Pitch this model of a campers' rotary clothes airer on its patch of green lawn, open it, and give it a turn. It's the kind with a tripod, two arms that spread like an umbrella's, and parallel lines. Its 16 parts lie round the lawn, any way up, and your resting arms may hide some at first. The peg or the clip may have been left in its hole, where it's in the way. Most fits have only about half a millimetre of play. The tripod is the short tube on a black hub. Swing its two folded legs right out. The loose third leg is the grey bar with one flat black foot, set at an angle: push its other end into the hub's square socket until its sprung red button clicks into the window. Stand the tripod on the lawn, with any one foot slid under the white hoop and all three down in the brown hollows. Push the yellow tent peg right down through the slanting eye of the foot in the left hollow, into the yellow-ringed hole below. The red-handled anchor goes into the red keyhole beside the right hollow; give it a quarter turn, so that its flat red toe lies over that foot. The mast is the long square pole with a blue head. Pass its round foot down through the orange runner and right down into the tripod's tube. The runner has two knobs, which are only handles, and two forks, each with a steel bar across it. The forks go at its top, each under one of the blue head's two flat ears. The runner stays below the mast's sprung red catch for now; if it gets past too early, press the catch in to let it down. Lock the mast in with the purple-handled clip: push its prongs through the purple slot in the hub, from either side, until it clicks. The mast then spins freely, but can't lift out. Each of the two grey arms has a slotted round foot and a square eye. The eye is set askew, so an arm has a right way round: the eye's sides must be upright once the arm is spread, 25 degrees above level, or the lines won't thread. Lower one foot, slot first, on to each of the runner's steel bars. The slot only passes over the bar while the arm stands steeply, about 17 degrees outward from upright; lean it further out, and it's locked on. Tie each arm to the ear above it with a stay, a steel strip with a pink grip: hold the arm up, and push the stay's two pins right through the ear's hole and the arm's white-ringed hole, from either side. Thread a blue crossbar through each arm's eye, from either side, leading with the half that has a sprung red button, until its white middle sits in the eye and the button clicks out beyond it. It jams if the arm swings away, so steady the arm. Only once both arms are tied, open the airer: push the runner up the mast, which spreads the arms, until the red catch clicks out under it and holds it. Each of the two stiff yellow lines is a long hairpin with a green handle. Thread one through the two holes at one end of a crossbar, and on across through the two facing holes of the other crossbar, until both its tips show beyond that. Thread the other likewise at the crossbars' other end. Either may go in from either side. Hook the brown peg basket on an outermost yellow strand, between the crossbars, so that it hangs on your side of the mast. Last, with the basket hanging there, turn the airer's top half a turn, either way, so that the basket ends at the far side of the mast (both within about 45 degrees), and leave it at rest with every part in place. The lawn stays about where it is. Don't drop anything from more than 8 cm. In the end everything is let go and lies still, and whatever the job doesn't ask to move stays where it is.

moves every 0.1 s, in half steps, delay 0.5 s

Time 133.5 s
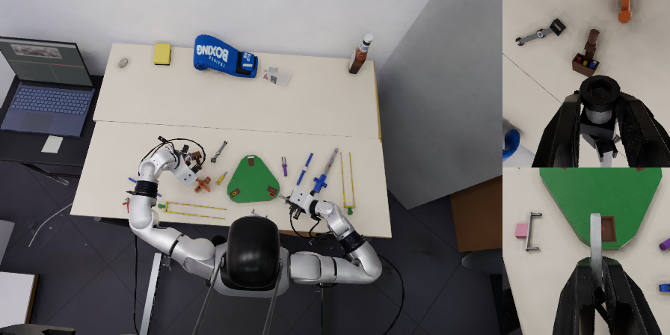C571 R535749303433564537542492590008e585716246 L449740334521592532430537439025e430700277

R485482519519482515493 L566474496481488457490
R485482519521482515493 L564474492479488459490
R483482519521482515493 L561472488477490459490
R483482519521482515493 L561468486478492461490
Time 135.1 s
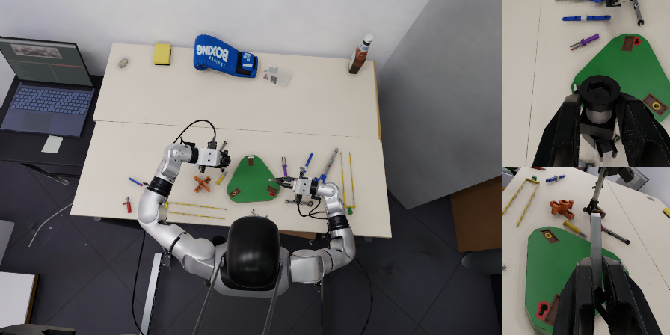C571 R525739317405520523514461591008e574732260 L487724328583555507490526404025e434705281

R479470515521482519493 L542464469468506466490
R479468515521482519493 L542462467468508466490
R477460511521484517493e473478546 L542462467468508466490
R472456508521484517493e477476542 L540464465468508466490
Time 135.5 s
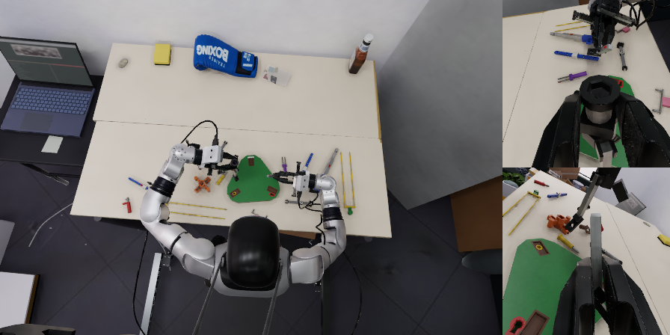C571 R522737321402510515509452587008e569734268 L494719323592538497494508401025e434707282

R478470499513488511493 L532468472476506471490
R486482499506492508493 L523474479483506479490
R492488498504496504493 L517480483489504485490
R492486498506496504493 L517482485489504487490
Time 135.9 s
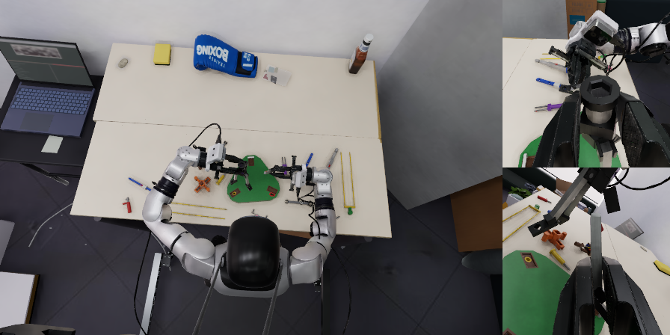C571 R519732324400499506506443582008e563733275 L501714319598519490492490401025e435709283

R490484499506496504493 L515484483489504487490
R490484499504496504493e504486508 L515482483489506487490
R490484499504496502493e504486508 L511486487493504490490
R490486499504496504493 L509490491498504494490
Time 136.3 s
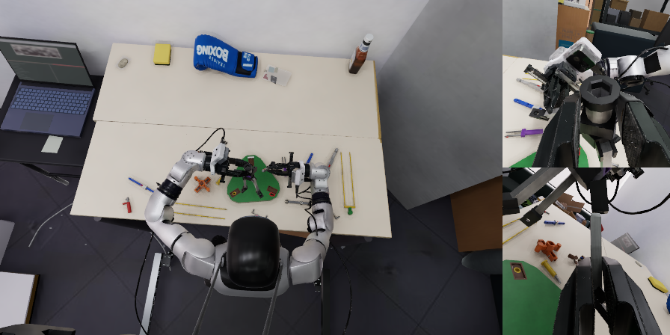C571 R518731324400496503505441580007e561731278 L505710315599505487489478403025e436712283

R490486499504496504493 L506494494
R492484500506496504493 L504494496
R492486498504496504493 L504494496
R492484500504496504493 L504494496
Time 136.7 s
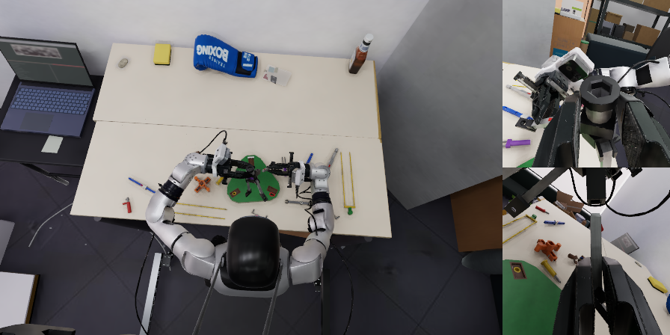C571 R518730324400497503504440580007e561731279 L507708314599498486486473405025e436713282

R490484499504496504493 L504494496
R490484499504496504493 L504494496
R492484498504496504493 L504494496
R492486498504496504493 L504494496
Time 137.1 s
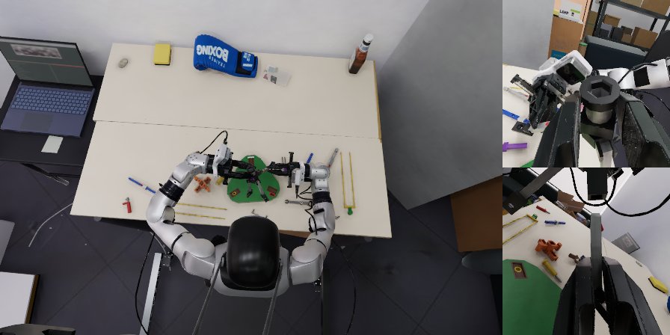C571 R517731324400496502504440580008e562730279 L507708313599498486486473405025e436713283

R492486498504496504493 L504494496
R492484500504498504493 L504494496
R490484501504498504493 L502496498
R490484499506496504493 L502498498
R492488497504496502493
R492488498504496502493
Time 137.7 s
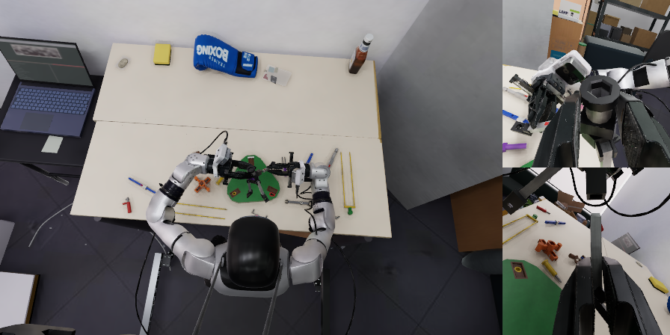C571 R518731324400496502504441580008e562730279 L507708313599498486486473405024e436713283

R492488498504496502493
R492488498
R490488499504496502493
R490488499504496502493
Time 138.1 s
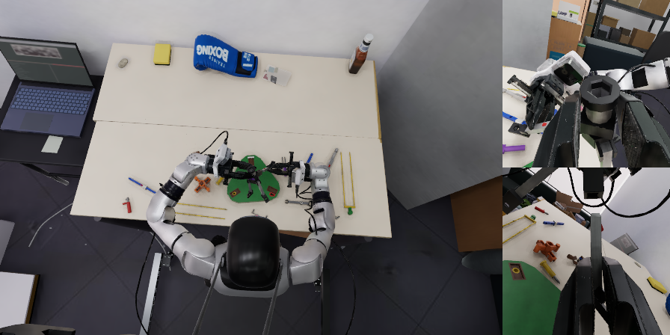C571 R517730324400496502505440580008e562730279 L507708313599497485485473405024e436713283

R492486498504496502493
R490488499504496502493
R490486499504496502493
R492486498504496502493
R490486499504496502493
R492486498504496502493
R492486498506496502493
R488484495504496502493
R485480489504494502493
R481478487504496502493
R481480489
R483482491504496502493
R486482493504496502493
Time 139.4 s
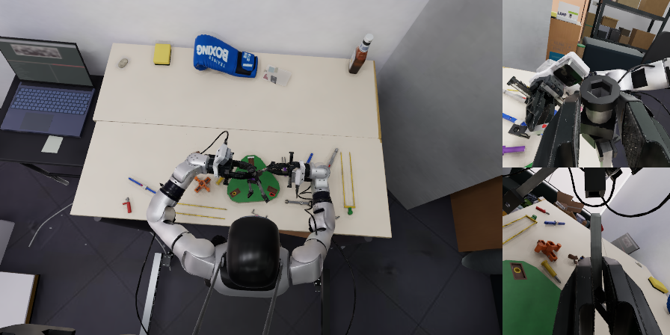C571 R517730324400496503505440580008e562730278 L507708313599497485485473405024e436713283

R485482491e514488499
R485480489e518486497
R481474485504496504493
R475464484506496506493
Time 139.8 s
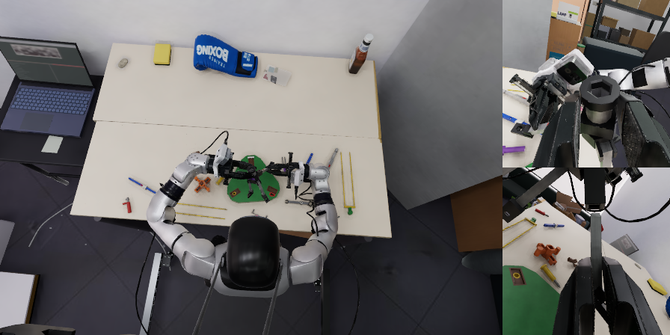C571 R516728323400495502505440580008e564730277 L507708313599497485485473405024e436713283

R479468483504496506493
R481472485
R483478489504496504493
R488482493
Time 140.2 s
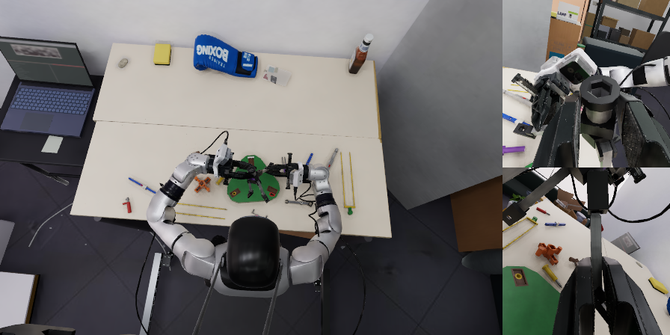C571 R515727321400497503504440580008e567729276 L507708313599497485485473405024e436713283

R492488497
R492488497
R492488497
R492488497
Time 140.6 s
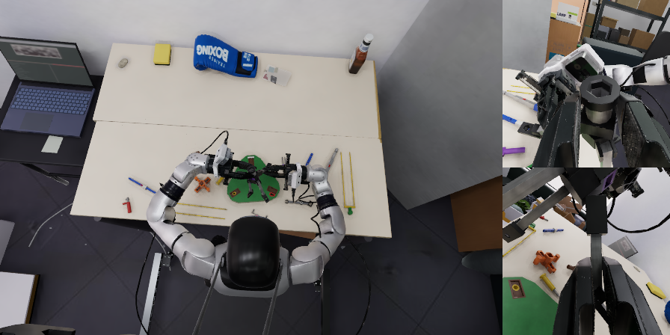C571 R513724320400496503505439579008e569728275 L507707313599497485485474405024e436713283

R492488497
R492488497
R492490497
R494490498
R494490498
R494490498
R494490498
R494490498
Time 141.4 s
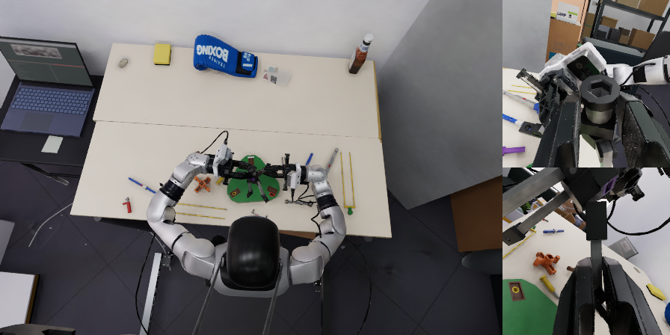C571 R513724319400496503505439579008e569728275 L507707313599497485484474405024e436713283

R496490498
R494490498
R494490498
R494490498
R498494498502498504514
R500500500502498502514
R512500501502500502510
R524504505 L496496500
R528502504 L498496500
R530502504 L498496500
R528504504 L498496500
R526504502 L498496500
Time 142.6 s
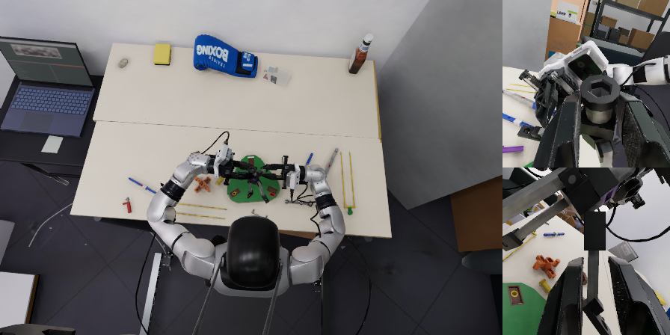C571 R512723319400495501504438579020e568728275 L508708313599497485485473405024e437714283

R526504502 L498496500
R524504503 L498496500
R518502505 L498496500
R512502503 L498496502
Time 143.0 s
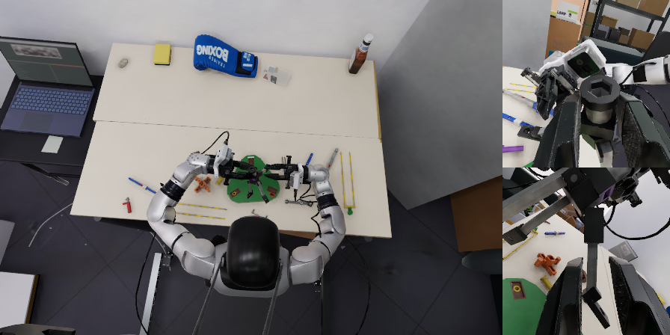C571 R515723319400495500504438578020e569728275 L508708313599497485485473405024e437714283

R510502503 L498496502
R510502503 L498496502
R508502503 L498496502
R508502503 L498496500
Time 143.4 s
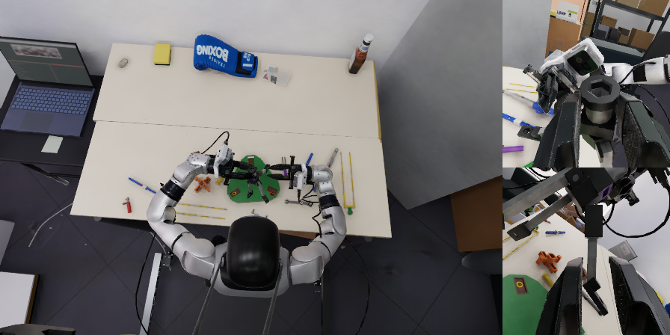C571 R518723319400494500504438578020e569728274 L508708313599497485485473405024e437714283

R508502503
R508502503
R508502503
R508504502
R506504502
R502502500
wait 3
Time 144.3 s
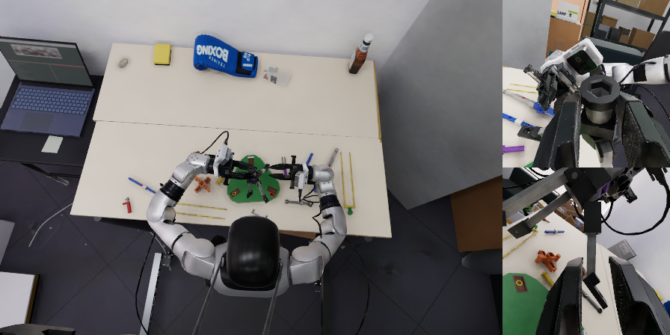C571 R519724319400494502505438579020e569728274 L507708313599497485485473405024e436713283

R510502497498506500480 L473500510502498500490
R518506497496514502480 L443498520502496498490
R522508497494518502493 L424498529502492498490
R512508495494520500500 L437488546506482498490
R506508496492520500500 L454476561510472497490
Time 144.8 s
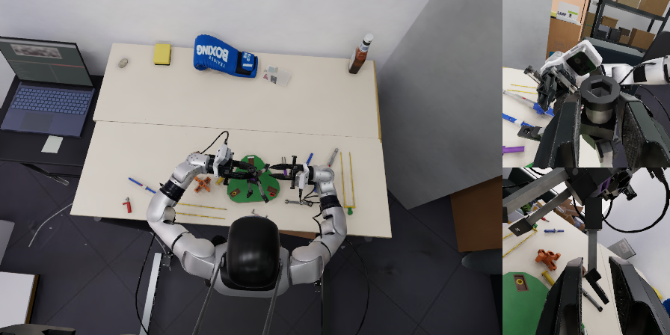C571 R519724319400494502505439579020e570728273 L507707313599497485485473405024e436713282

R500506496494518500500 L468474560510472497490
R498506496494520502500 L470472566510468495490
R498508496494522502500 L470470572510466495490
R496506496494518500500 L476474562510470497490
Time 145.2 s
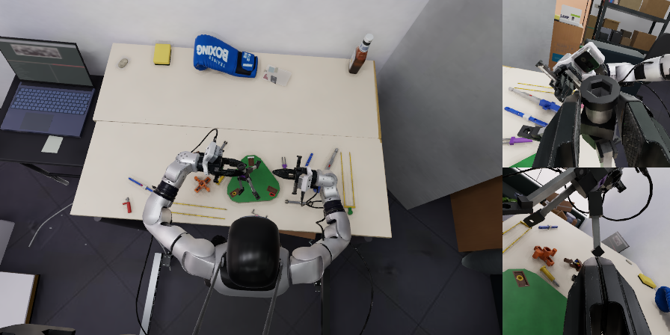C571 R523725319401493513515442580000e573728269 L497706317599495489488475404024e434712281

R496506498494522500500 L478474561510466497490
R496508498492526500500 L478474565510460497490
R496512494492530502500 L481476557508454496490
R494508494492530502500 L487480545504454496490
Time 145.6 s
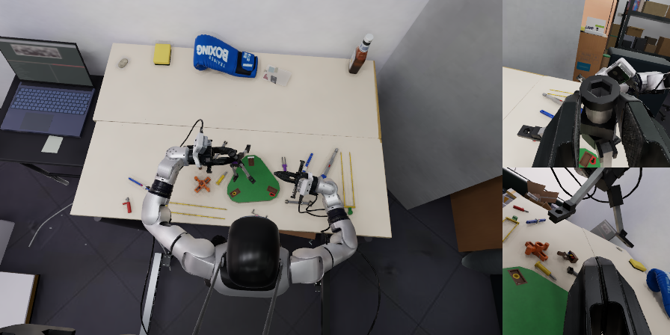C571 R523727318404492527526447580000e577728262 L492701328599493507506481402024e434710281

R494508496492530502500 L504496508496456498490
R492508497492530500500 L517506485492458498490
R492510497492528500500 L536526464486466497490
R494510496492526500500 L548530459484474493490
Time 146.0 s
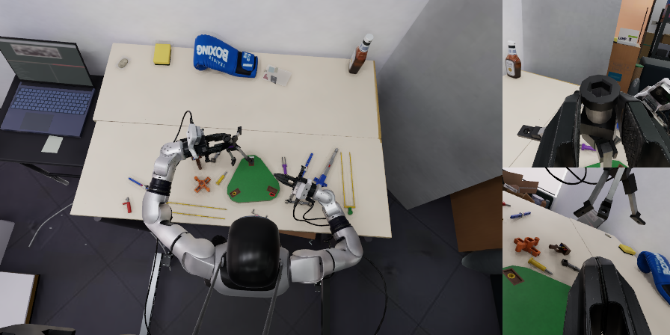C571 R523729318409493542540452578000e580727256 L488698339595491530529485405024e434710280

R496508498494520500500 L542528463486480493490
R496508498494520498500 L542536473483486491490
R494510500494520498500 L545546481481488489490
R494512498494518498500 L547556485477488487490
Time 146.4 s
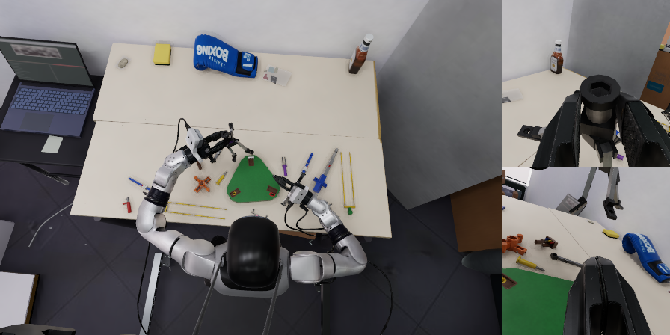C571 R522730317419494559555458572000e581726251 L489701339583494555553479418024e430713275

R494512496496512498500 L531544488484492493490e520544501
R492512498496510500500 L528538492488496497490e520540501
R490510501496510500500 L524536495490496499490
R490510501496508500500 L526534494492496497490
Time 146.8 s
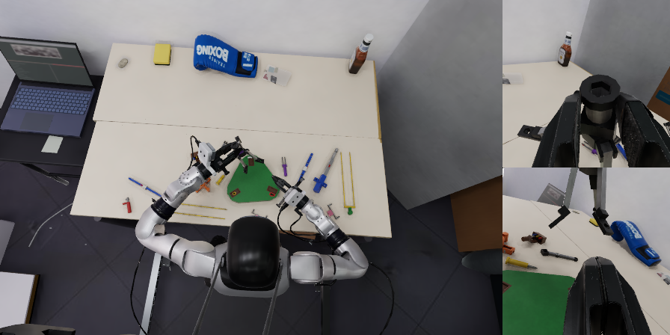C571 R522731318428496569565462565000e581727248 L497708334577496564559467426024e430718271

R490506501498506498500 L524534495492498497490
R492506498498504498500 L520526495494498498490
R492504498498504498500 L516522497494500498490
R494504498 L514522497
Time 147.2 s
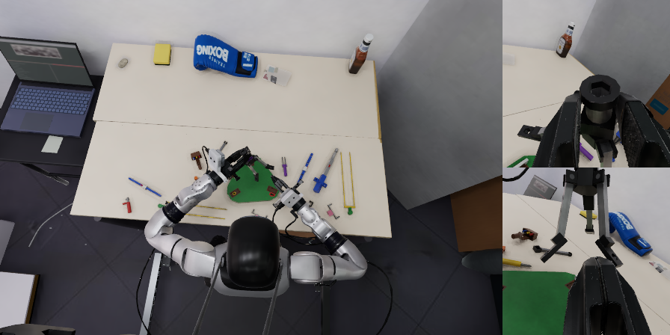C571 R521733318434498575571464561000e581728248 L502714332574498567560456433024e434725272

R492504498500502500500 L512522497496500498490
R492504498500504500500 L512522497496498500490
R492502498 L512520497496498498490
R494502496 L510514497
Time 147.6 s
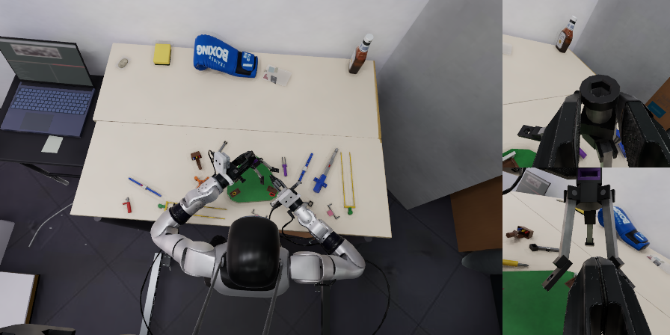C571 R520733319437499578573465559000e580729248 L506718331573500568559451436024e436729272

R496502496 L506510498
R496502496 L504508498
R496502496 L504506498
R496500496 L504506496
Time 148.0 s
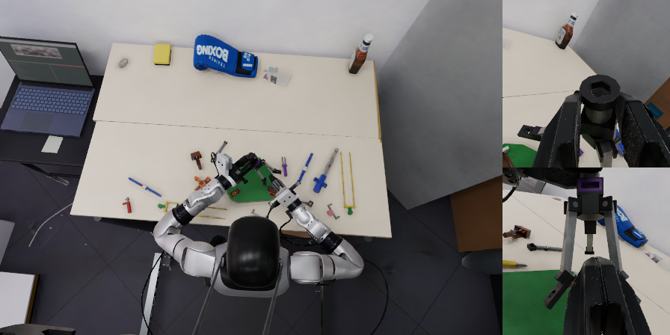C571 R520734319439500579575466557000e579730249 L508721331573500568558448438024e438731272

R496502496 L504506496
R496502496 L504506496
R496502496 L506504496
R496502496 L506506496
R496502496 L504504498
R496502496 L504502498
L504502498
L504502498
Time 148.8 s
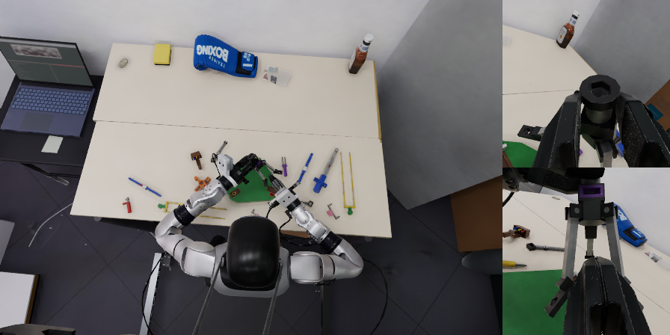C571 R520734319439500579575466557000e579730249 L508722331572500569559447438024e438731272

L504502498
L504502498
L502502498
hold
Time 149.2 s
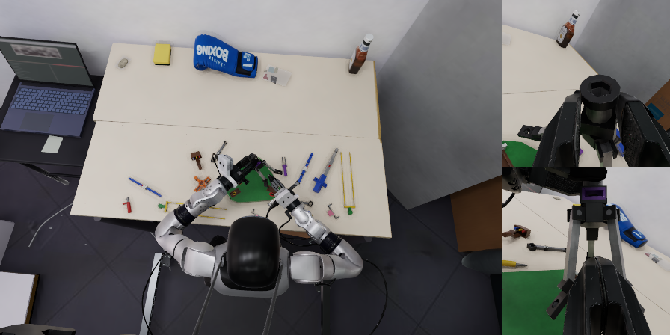C571 R519734319439499579574465557000e579730249 L508722331572500569559448438024e439732272

hold
hold
R493500512
R485498521
R486500525
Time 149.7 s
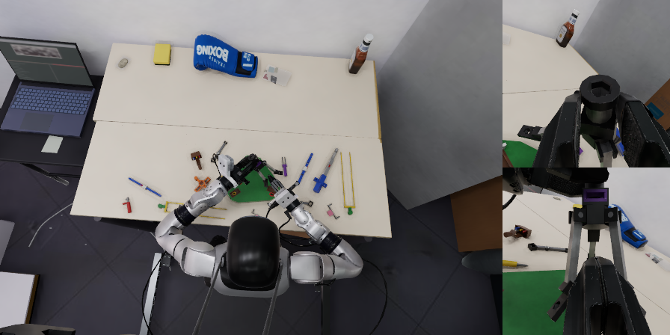C571 R519734319439499579574465557000e579731249 L508722331573500569559448438024e439732272

R493506516
R495506514
R493504514
R491502517498502500500
R491502517
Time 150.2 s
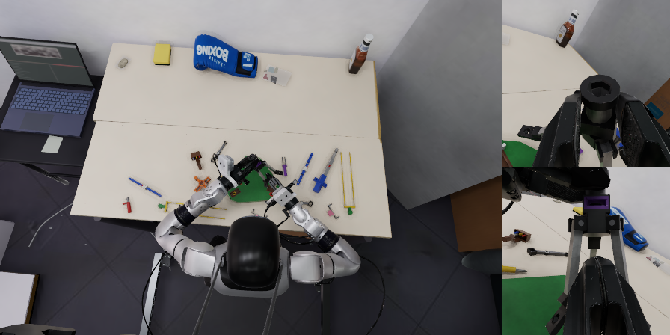C571 R516733321438498579574465557000e578732251 L508722331573500569559448438024e439732272

R493502516
R495502514
R499502510498500500514
R500502506498500500512
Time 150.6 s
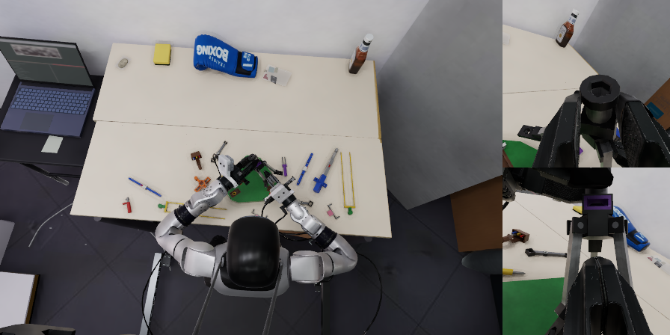C571 R515733323438499579574465558000e576733254 L508722331573500569559448438024e439732272

R500500504500500500508
hold
hold
hold
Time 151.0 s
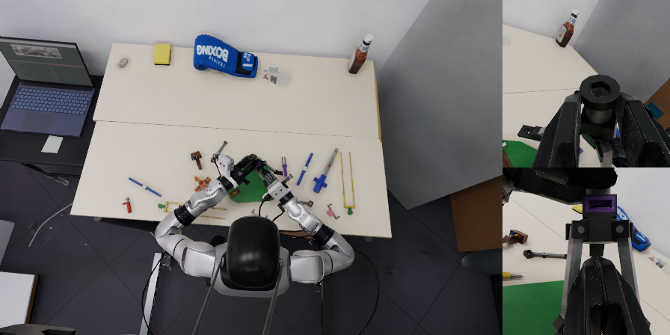C571 R514734325439500579574465557003e575734256 L508722331573500569559448438024e439732272

R500498502500500500513
R500500502500500500513
R500500502500500500508
hold
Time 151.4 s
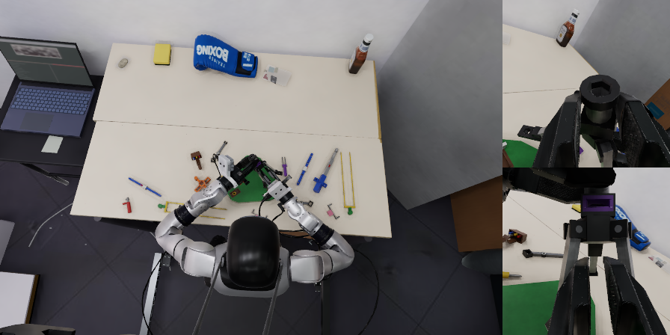C571 R514734325439500579574465557011e575734256 L508722331573501569559448438024e439732272

hold
hold
hold
R500498502500500500513
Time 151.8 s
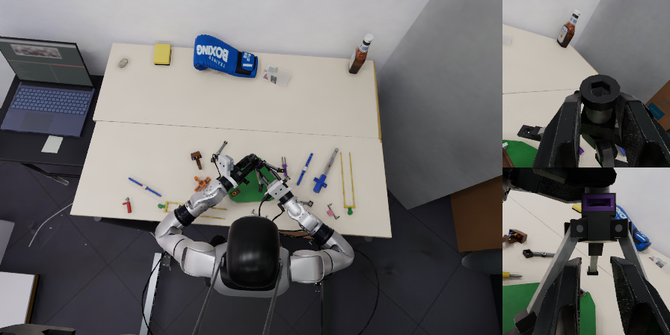C571 R514734326439500579574465557023e575734256 L508722331572500569559448438024e439732272

R500498502500500500513
R500498502500500500507
hold
hold
